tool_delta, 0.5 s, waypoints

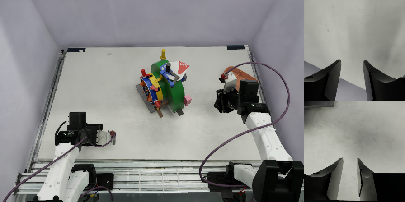R 280 830 473, -35 66 66, 91 6 42, 25. L -303 898 362, 13 89 44, -4 44 -89, 40. Camera 971, -2 86 51, 100 2 0

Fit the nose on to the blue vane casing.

R498536505516488485499 L468516476481480489501
